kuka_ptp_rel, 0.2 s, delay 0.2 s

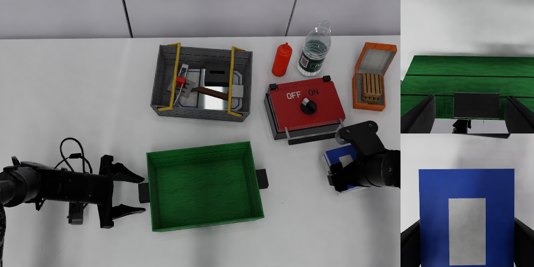R joints 0 95 -46 8 28 -23, 330 -287 76, 35 10 -93, 27 -96 0, 68. L joints 4 110 -41 -72 55 -33, 281 153 63, 7 -78 -62, 100 9 0, 59. Camera 17 24 924, 43 0 -90, 0 -100 0

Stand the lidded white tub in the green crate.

R: PTP_REL {A1 3.56, A2 -1.54, A3 -1.88, A4 -1.75, A5 3.26, A6 4.63}
R: GRIP(61.3)
L: PTP_REL {A1 -1.24, A2 -3.21, A3 -1.43, A4 6.01, A5 -1.55, A6 -0.83}
L: GRIP(59.9)
